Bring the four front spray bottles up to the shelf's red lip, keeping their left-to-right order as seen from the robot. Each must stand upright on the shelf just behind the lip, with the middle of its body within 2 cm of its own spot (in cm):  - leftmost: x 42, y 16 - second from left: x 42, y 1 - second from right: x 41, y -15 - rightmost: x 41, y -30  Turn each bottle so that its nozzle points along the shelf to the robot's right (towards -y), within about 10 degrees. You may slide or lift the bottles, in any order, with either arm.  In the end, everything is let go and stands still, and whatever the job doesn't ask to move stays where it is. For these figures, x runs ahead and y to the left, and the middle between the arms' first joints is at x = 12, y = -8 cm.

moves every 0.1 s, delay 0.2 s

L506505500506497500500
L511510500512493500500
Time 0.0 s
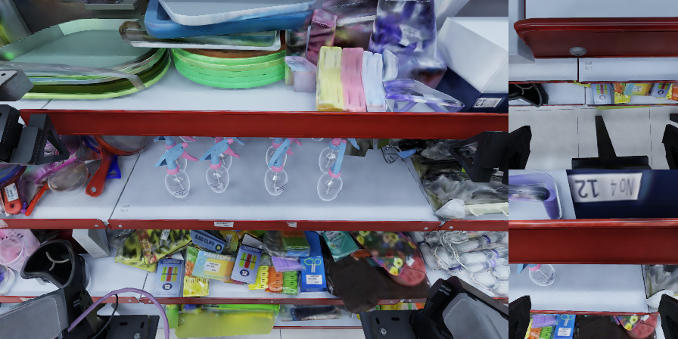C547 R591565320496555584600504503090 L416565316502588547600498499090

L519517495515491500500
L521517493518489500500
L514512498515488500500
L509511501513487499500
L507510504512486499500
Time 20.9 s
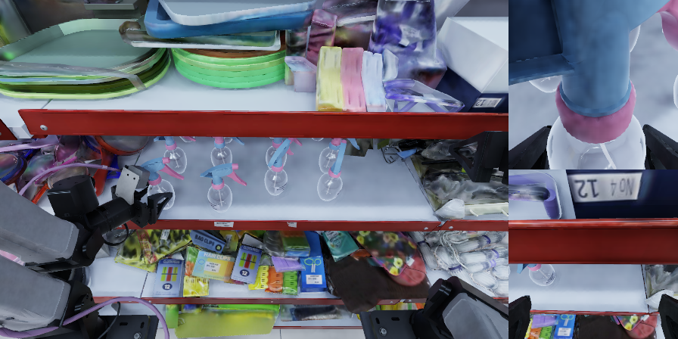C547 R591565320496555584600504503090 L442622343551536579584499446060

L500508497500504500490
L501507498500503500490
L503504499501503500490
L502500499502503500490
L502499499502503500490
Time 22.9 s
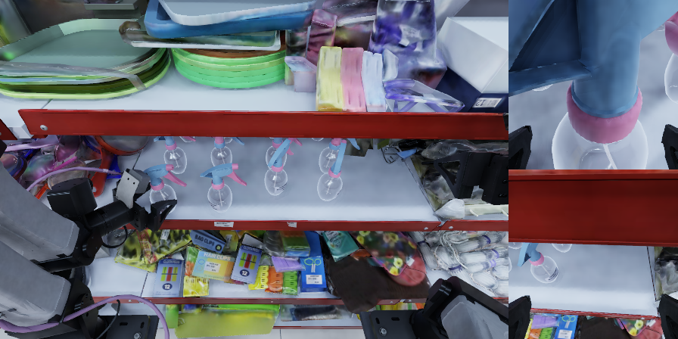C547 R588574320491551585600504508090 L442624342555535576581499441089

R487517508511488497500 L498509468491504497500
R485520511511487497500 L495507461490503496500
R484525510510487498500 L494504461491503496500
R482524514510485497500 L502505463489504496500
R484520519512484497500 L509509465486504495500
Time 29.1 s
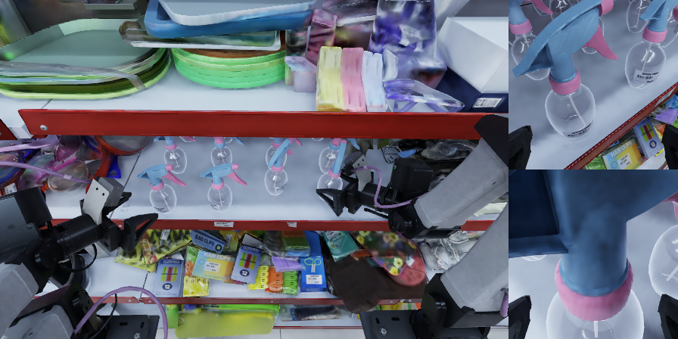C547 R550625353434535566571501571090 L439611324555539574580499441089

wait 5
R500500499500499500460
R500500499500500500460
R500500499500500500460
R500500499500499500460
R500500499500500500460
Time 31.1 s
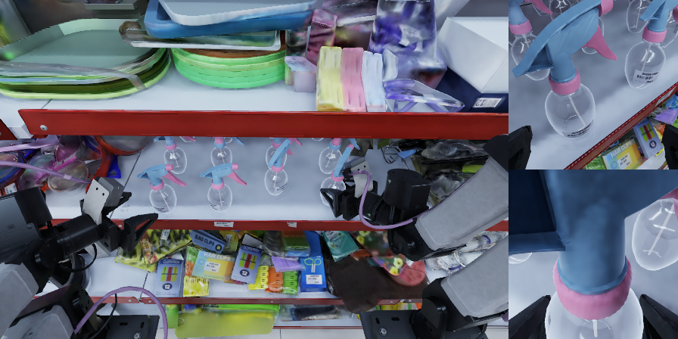C547 R552625349455539580588501548061 L439611324555538574580499441089

R524491497504536500490
R525493495504536500490
R527494493503537499490
R527496492503537499490
R526496491503537498490
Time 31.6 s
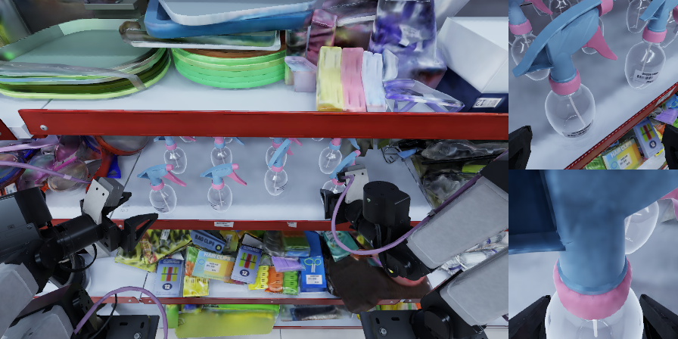C547 R553624346484539591598498519061 L439611324555538574580499441089

R525497491503537497490
R526498489502537496490
R525498489502535496490
R523499488503532496490
R518499491503525497490
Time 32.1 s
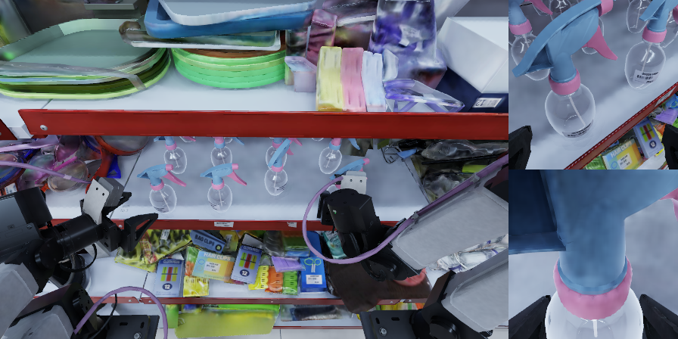C547 R555624343516539591599497484061 L439611324555538574580499441089

R514499493504518497490
R511498495504513498490
R508498496503510498490
R505499498502507497490
R503500500502504497490
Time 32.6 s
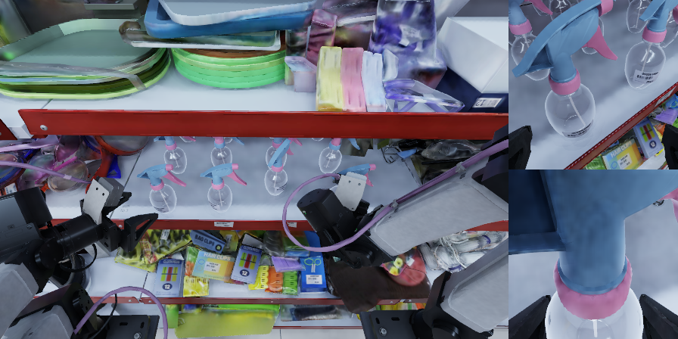C547 R557625342535537586593500463061 L439611324555538574580499441089

R503500499502503497490
R503500499501502497490
R503500499500501497490
R503500499500501497490
R503500499500501497490
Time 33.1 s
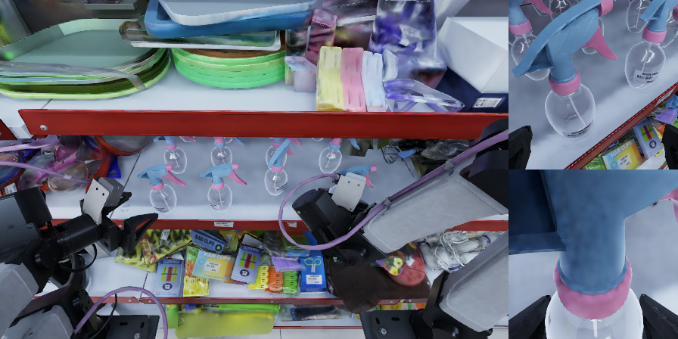C547 R557625342538536585591501459061 L439611324555538574580499441089

R503500498500501497490
R502500498500501497490
R502500498
R503500499
R503500499
R503500499
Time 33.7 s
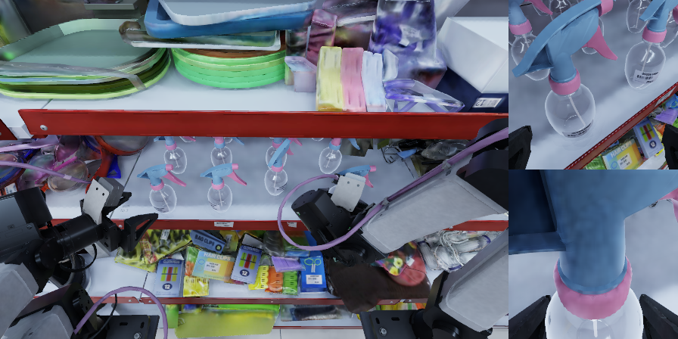C547 R557625342538535586591500459061 L439611324555538574580499441089

R502500499
R502500499
hold
hold
hold
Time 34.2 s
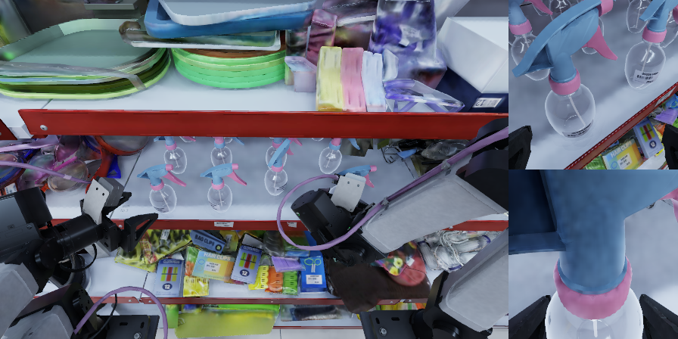C547 R557625342539534585591499458061 L439611324555538574580499441089

hold
R500500500500500500529
R500500500500500500529
R500500500500500500525
R498499501
R498498502
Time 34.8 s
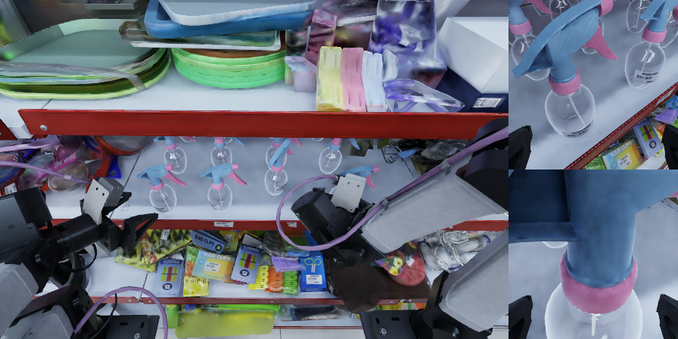C547 R558625342540535585591496458088 L439611324555538574580499441089

R498498502
R500498492500501500500
R502498483499502499500
R496495474499500498500
R491488472501499499500
R479483478503492503500
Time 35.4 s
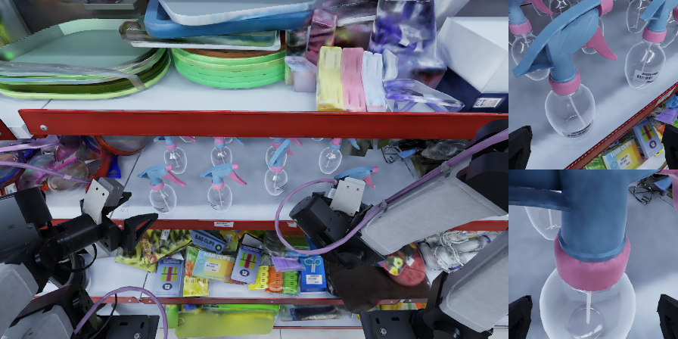C547 R557626339540536584591493460088 L439611324555538574580499441089

R472482483504487505500
R481485491503490504500
R482488496503487503500
R480489501502483503500
R475488502502477503500
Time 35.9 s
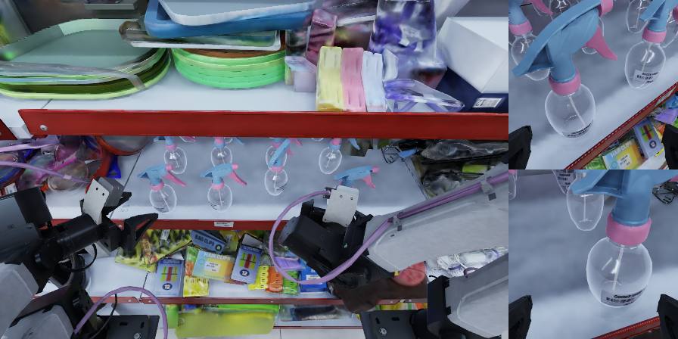C547 R548622331527536590596498472088 L439611324555538574580499441089

R467486504502473504500
R464486507501472504500
R463488508501472503500
R459488514501473503500
R458489516502474503500
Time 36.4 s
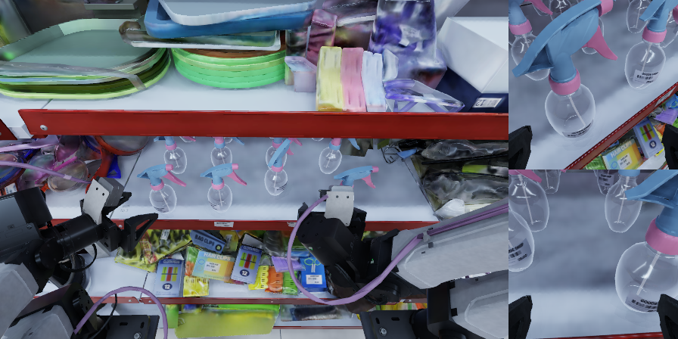C547 R542621331503537593600497497088 L439611324555538574580499441089

R460490517502476502500
R468490512502482503500
R469487511503485505500
R471485512504488506500
R473486513504489506500
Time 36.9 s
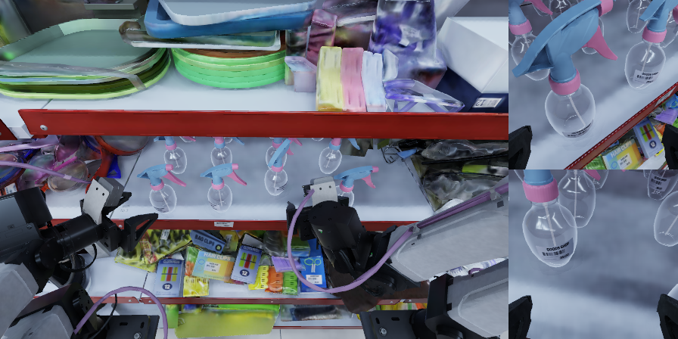C547 R532621335483540590598495521088 L439611324555538574580499441089

R477486512504491506500
R479486510504492506500
R480486510504492506500
R481486510503493506500
R484486509503494506500
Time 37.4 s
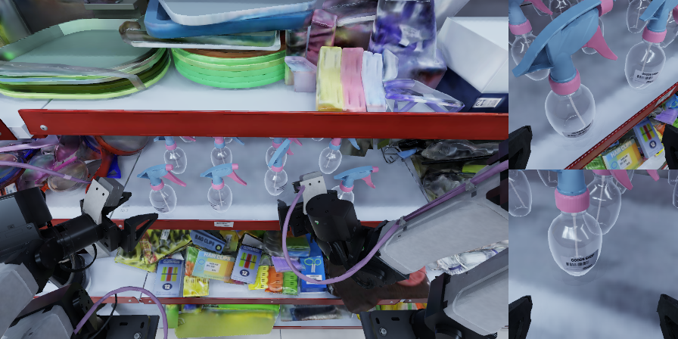C547 R527622338474539588595495530088 L439611324555538574580499441089

R485486508503495506500
R487488508503496505500
R489489507503497505500
R490488506503497505500
R491487505503497505500
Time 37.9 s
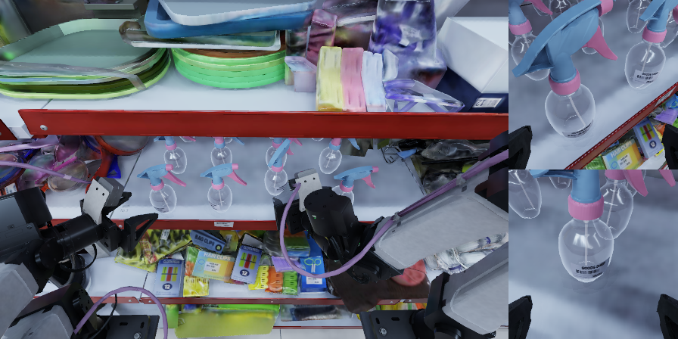C547 R524621340470539587594495534088 L439611324555538574580499441089

R491487505503498505500
R492487506503498505500
R493488505503498505500
R495491503502499504500
R497495501
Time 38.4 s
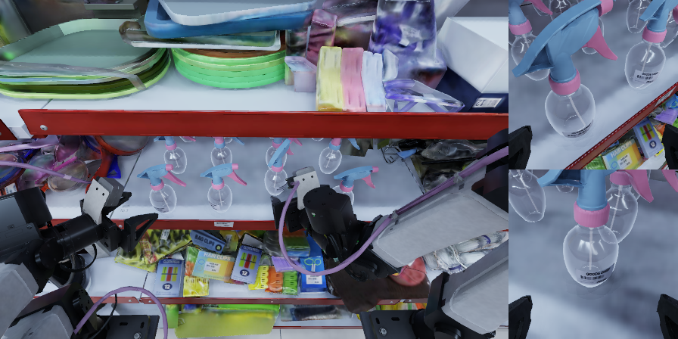C547 R523620341468538587593497535088 L439611324555538574580499441089

R498497500
R499498500
hold
hold
R495500507501499501500
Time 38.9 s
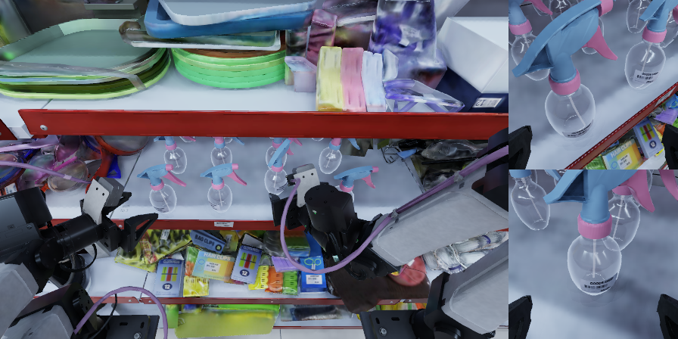C547 R522619341467536587593499536088 L439611324555538574580499441089

R491501515502498502500
R488507524501495501500
R489513527500493499500
R489513524500492499500
R488511519500491499500
R489509514500491499500
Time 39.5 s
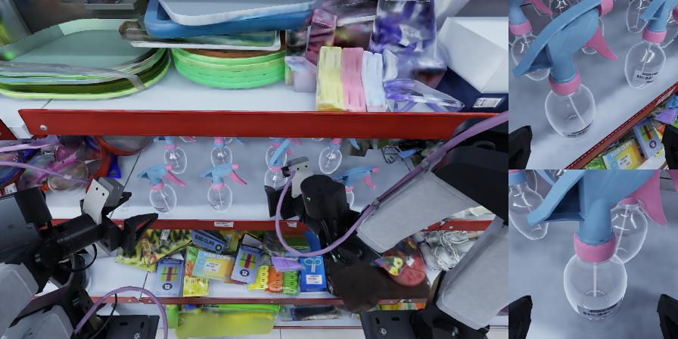C547 R519620349464535587592500538088 L439611324555538574580499441089

R492508508500493499500
R495509506500494499500
R496510505499495498500
R498510507499496498500
R498509508499496498500
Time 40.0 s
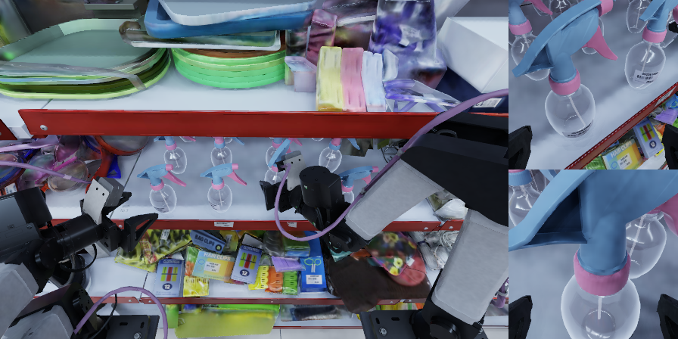C547 R516622355457534584589501545088 L439611324555538574580499441089

R499511507499496498500
R499512506498496498500
R500511503498497498500
R500509501499498498500
R500509500
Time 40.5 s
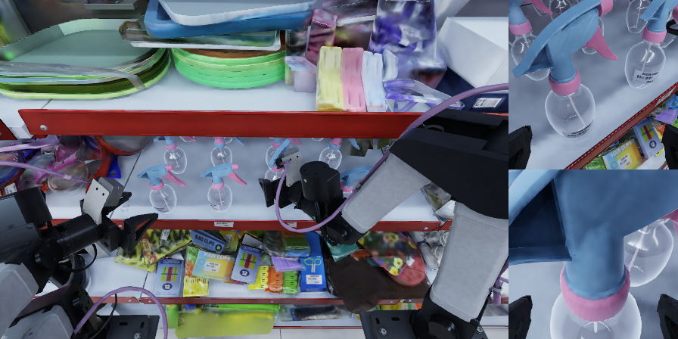C547 R515623358454534582588501548088 L439611324555538574580499441089

R501509499
R501508500
R502508499
R502507500
R502505500
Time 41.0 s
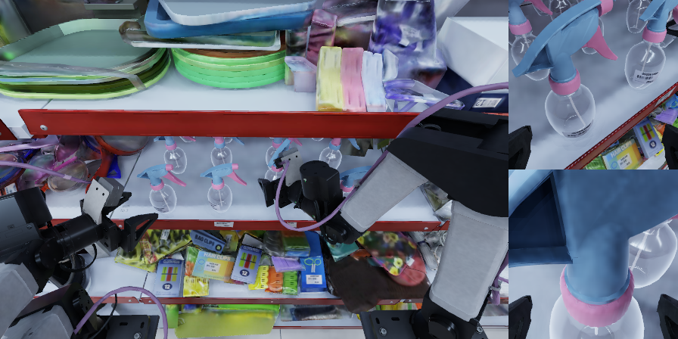C547 R514624358453535582587500550088 L439611324555538574580499441089

R501502500
hold
hold
R500500499500500500460
R500501499500500500460
